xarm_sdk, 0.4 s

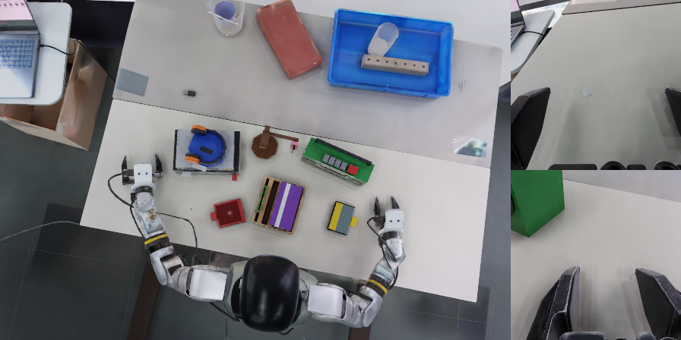R 286 -323 10, 91 13 -40, 18 -98 9, 39. L 310 410 31, 87 32 -36, 24 -94 -25, 81. Camera 106 41 1333, 16 2 -99, 14 -99 0
right.set_servo_cartesian([285.6, -323.3, 10.1, 166.7, -66.1, 22.7])
right.set_gripper_position(409)
left.set_servo_cartesian([310.0, 410.2, 31.0, -145.8, -64.0, -16.8])
left.set_gripper_position(850)

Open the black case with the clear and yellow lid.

right.set_servo_cartesian([241.9, -301.0, 19.0, 170.8, -66.8, 28.9])
right.set_gripper_position(160)
